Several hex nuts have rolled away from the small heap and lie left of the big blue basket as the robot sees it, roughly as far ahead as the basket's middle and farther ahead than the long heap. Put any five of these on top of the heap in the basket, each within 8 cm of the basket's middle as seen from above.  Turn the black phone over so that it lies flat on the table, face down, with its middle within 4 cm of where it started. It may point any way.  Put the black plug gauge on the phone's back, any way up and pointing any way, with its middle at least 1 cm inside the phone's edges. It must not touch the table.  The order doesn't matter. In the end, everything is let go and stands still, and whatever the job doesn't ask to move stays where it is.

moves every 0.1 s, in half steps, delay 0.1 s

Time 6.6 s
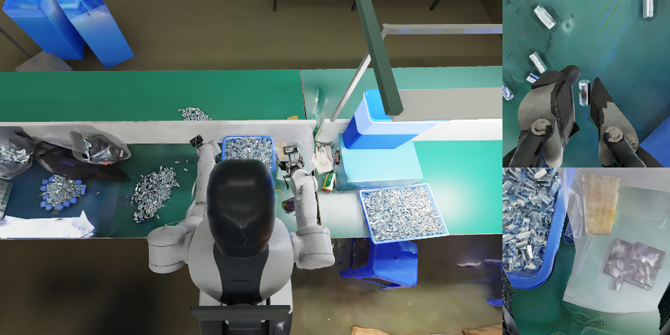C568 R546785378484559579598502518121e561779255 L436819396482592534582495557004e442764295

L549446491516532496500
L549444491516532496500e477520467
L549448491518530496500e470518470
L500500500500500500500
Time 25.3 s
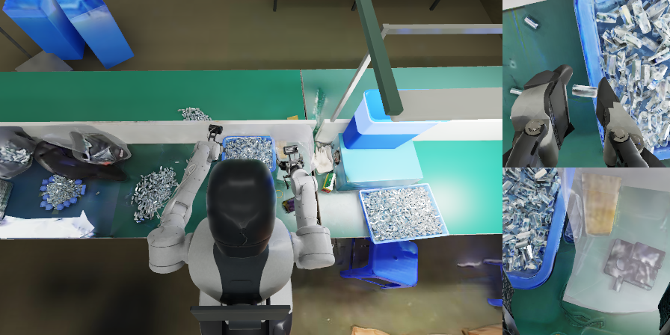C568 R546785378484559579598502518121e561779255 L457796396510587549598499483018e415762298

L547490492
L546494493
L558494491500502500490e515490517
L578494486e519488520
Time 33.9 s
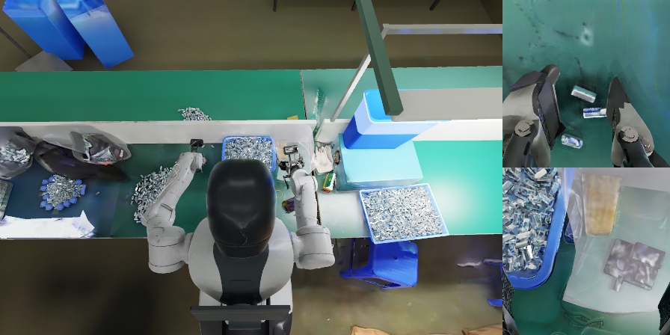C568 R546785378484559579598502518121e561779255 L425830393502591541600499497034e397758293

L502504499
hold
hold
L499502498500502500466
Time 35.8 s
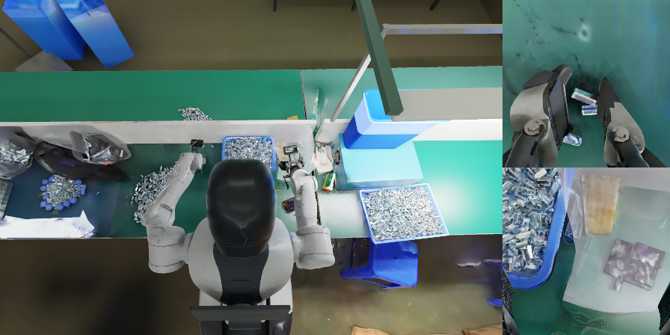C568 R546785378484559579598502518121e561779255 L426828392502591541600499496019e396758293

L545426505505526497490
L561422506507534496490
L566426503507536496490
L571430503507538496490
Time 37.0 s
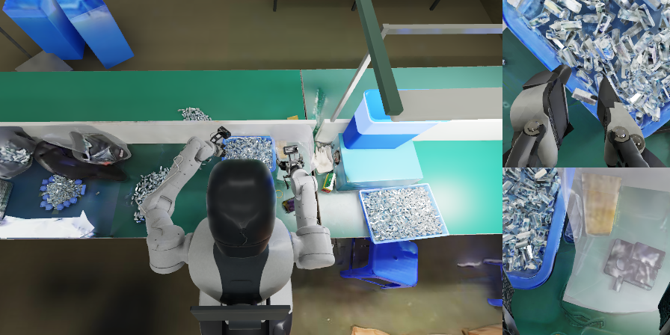C568 R546785378484559579598502518121e561779255 L464796391537586536574497432019e398751303

L565488501503524496490
L565490501504524496490
L567492500505526497490
L564492499504524498490
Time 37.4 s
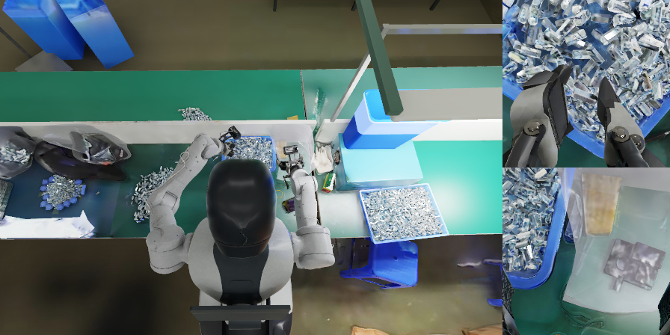C568 R546785378484559579598502518121e561779255 L477794391545584531560497420019e403750308

L538492504502512499490
L530500503502512499490
L534506501504518498490e514488515
L534506501501516497490
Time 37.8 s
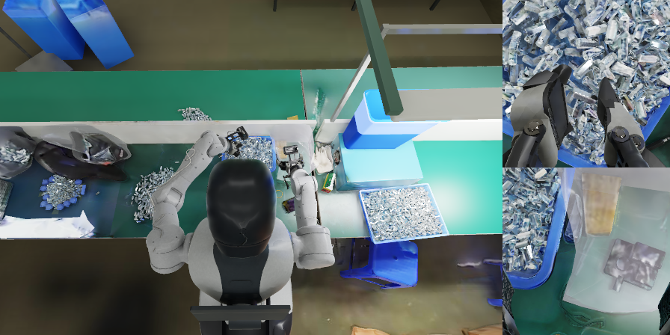C568 R546785378484559579598502518121e561779255 L486794390550583526549498413019e408749311

L525504501502512499490
L522502500502510499490
L513502500500506500490
L505506502502504499490
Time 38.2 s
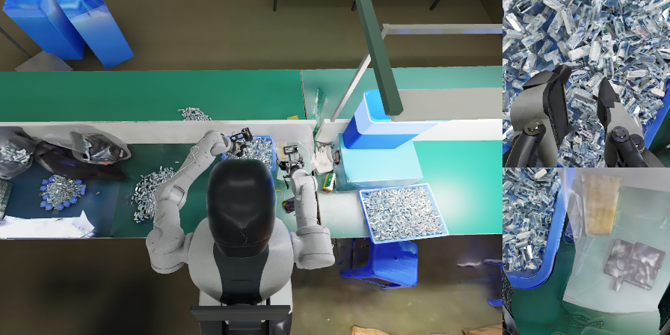C568 R546785378484559579598502518121e561779255 L490795390553582522541498409019e410747313

L505510502502506499490
L502516499500506500490
L503514501500506500490
L503512501
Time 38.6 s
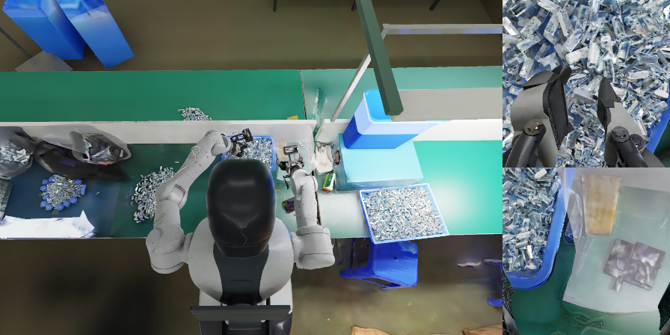C568 R546785378484559579598502518121e561779255 L491797390554581521537499407019e411747313

L503506501
hold
hold
hold
hold
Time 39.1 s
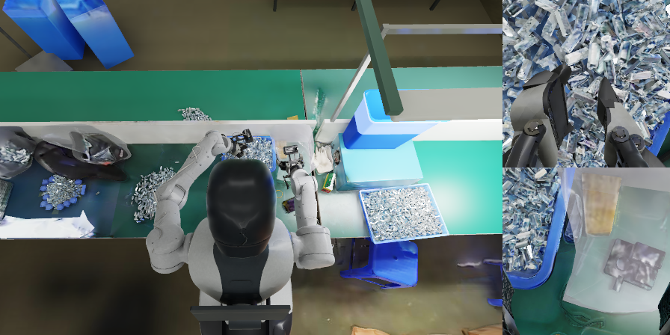C568 R546785378484559579598502518121e561779255 L491798390554581520536499407019e411747314

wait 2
L501500502502502499514
L500500500502502499512
L500500500500500500510
hold
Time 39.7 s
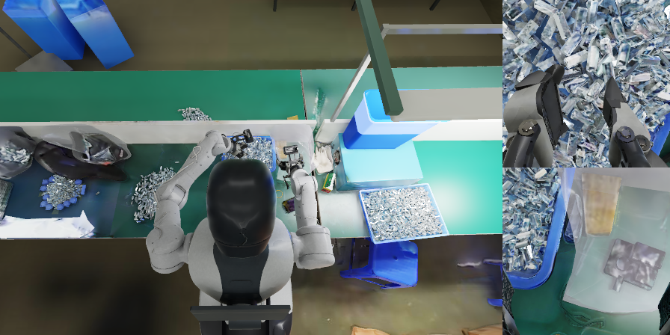C568 R546785378484559579598502518121e561779255 L491798390555581520535499407029e411747314

hold
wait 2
L497484499499500503500
L496468500498500505500
L471466501499502507500
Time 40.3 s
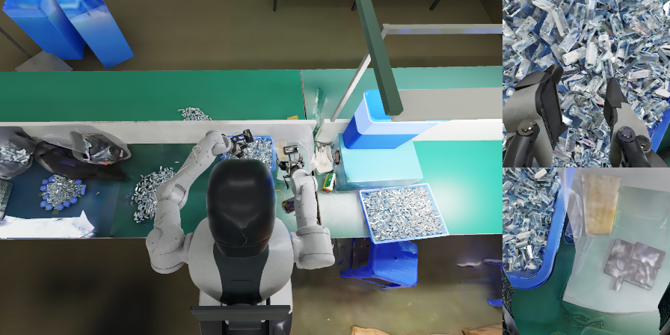C568 R546785378484559579598502518121e561779255 L491797390553582519536499407030e411747314

L441478498499504507500
L437490500499502507500
L437498500497500508500
L436502496497502508500
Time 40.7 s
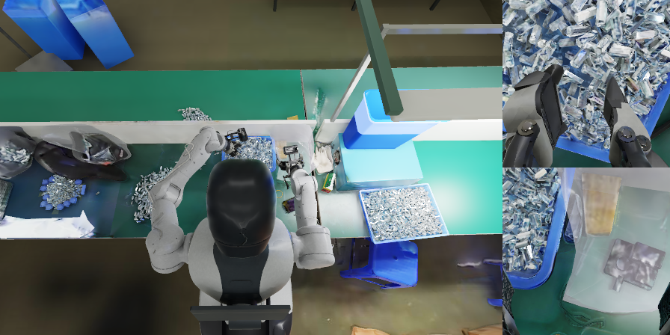C568 R546785378484559579598502518121e561779255 L481794389549585517534499406030e406744314

L426506499500502509500
L427512496499502507500
L428518493497500508500
L427522496497500508500e462482490
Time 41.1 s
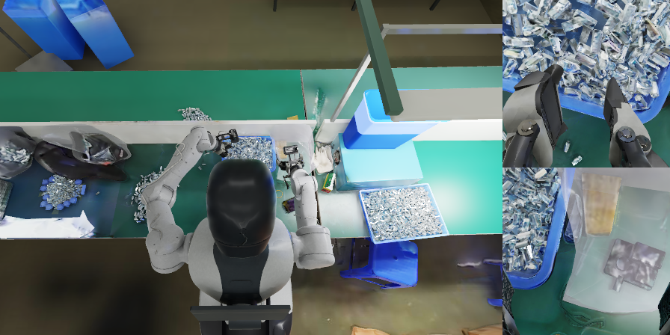C568 R546785378484559579598502518121e561779255 L467796388544588515532500405030e399743312

L433528495497502508500e465480493
L431534496496502511500
L435536494496502511500
L436540496498500510500
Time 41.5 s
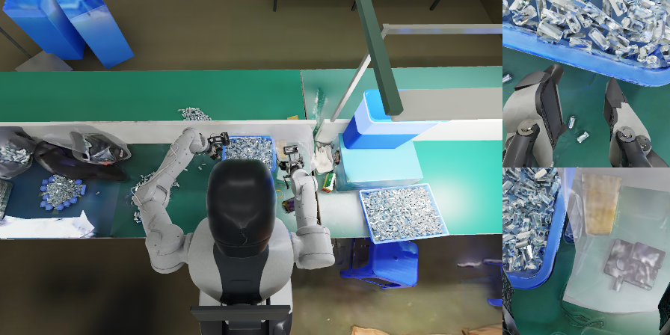C568 R546785378484559579598502518121e561779255 L453802387539591512530500405030e394740310

L437546495497500508500
L440548492495502509500
L443548493496502511500e489488501
L451546495497502508500e490486503
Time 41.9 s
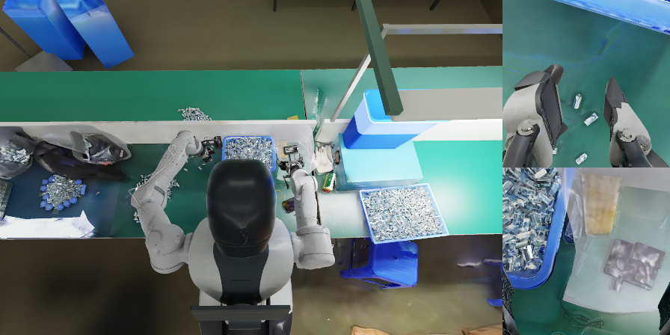C568 R546785378484559579598502518121e561779255 L442811386533594510529500404030e392741308

L454538498497502508500
L463528498498500505500
L479518499
L485516496499500503500
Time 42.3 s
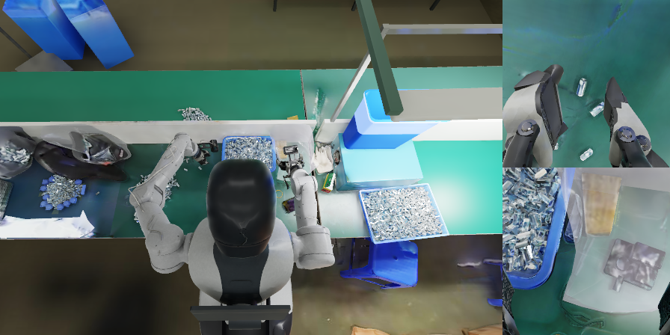C568 R546785378484559579598502518121e561779255 L434818386529595508528500404030e391739309

L483516497e495484507
L486516498499500503500e494480510
L479512499
L484510499499500503500
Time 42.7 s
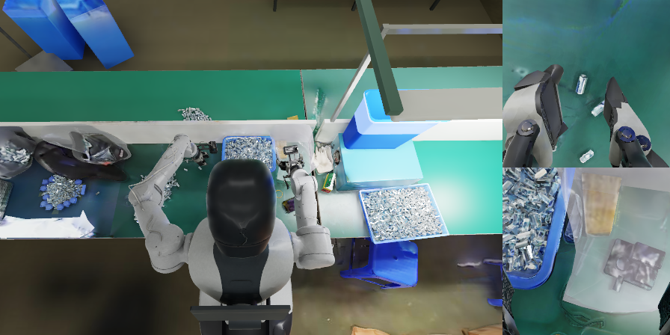C568 R546785378484559579598502518121e561779255 L431821385528596508528500404030e390737310

L486510498
L487510500499502503500
L491508500e498484510
L497504499e497484508
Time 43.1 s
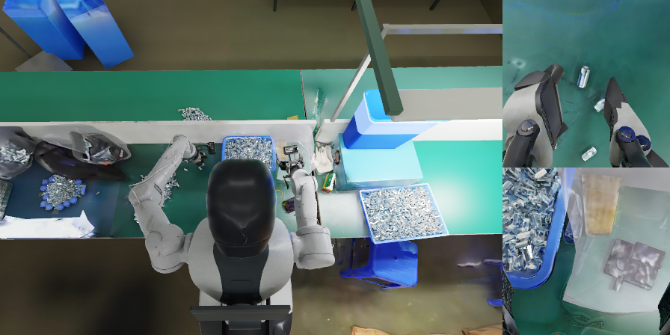C568 R546785378484559579598502518121e561779255 L429823385526596507527500404030e390737310

L494498501
L496498500
hold
hold
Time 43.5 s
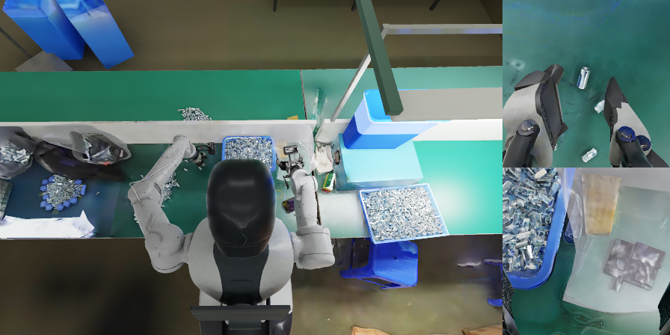C568 R546785378484559579598502518121e561779255 L429823385526596507527500404030e390736311

L498512501500500500495
L498522501500500500495
L499524498
L501520497
L501516497e504492509
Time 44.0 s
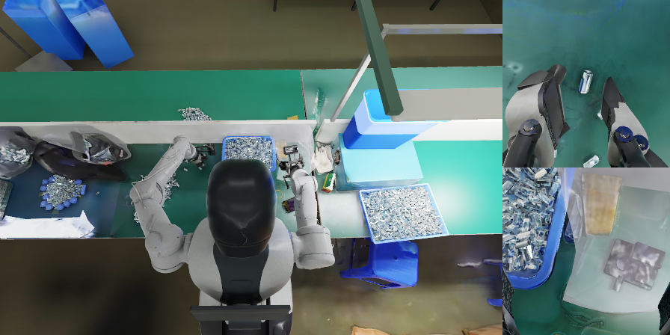C568 R546785378484559579598502518121e561779255 L428827385526596507527500404026e391736311

L501516497e505488511
L497510499
L498510501
L503510501
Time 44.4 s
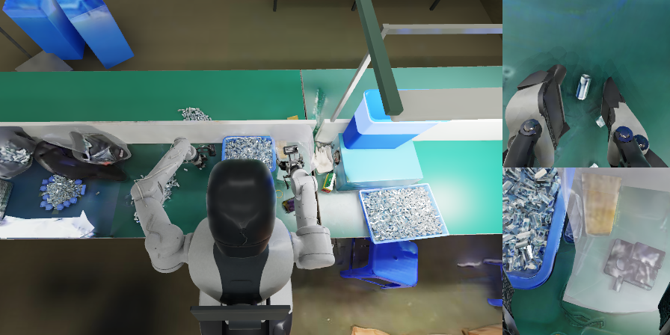C568 R546785378484559579598502518121e561779255 L428830385526596507527500404026e392735312

L502508499
L502504499
hold
hold
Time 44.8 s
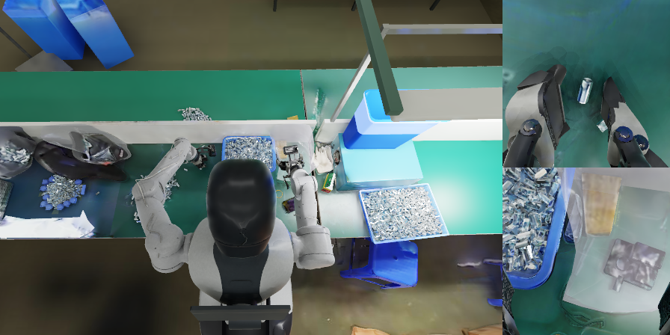C568 R546785378484559579598502518121e561779255 L428831385526596507527500404026e393736313

hold
L502502499500500500474
L502500499500500500474
L500500500500500500487
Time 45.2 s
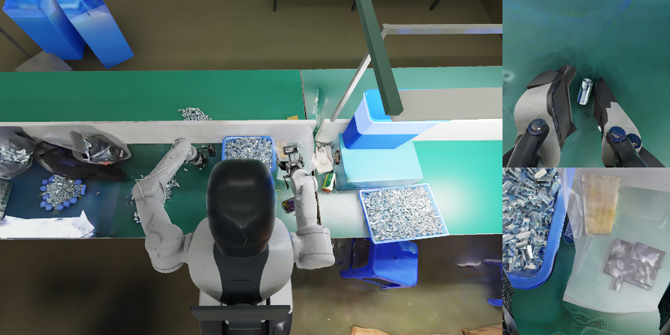C568 R546785378484559579598502518121e561779255 L428831385526596507527500404010e393736313

L500500500500500500494
L500500500500500500494
L500500500500500500494
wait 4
L502482499
L502464499
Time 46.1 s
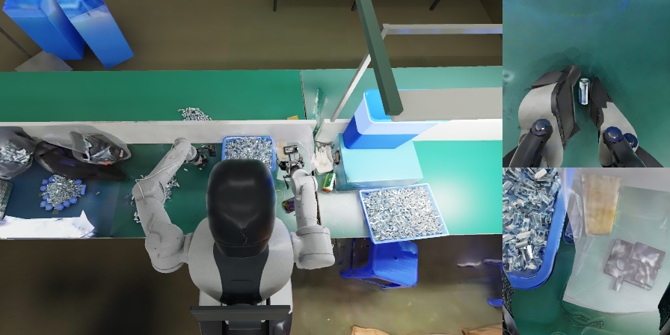C568 R546785378484559579598502518121e561779255 L428830385526596507527499404007e392735313

L520440504503488496494
L538426506504478496494
L561422501507474492494
L569422499509470491494
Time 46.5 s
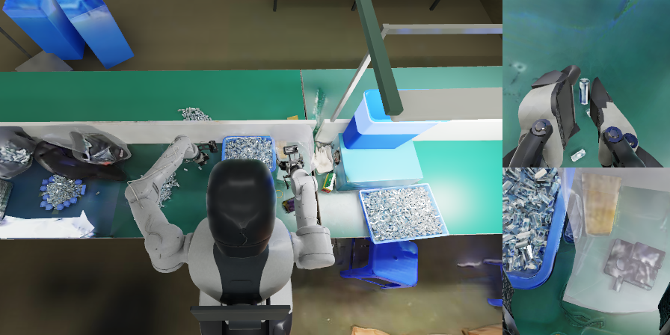C568 R546785378484559579598502518121e561779255 L434819385526596512538501408007e388733311

L572428496507468492494
L573432495507468492494
L578440495507470492494
L580448494507470492494
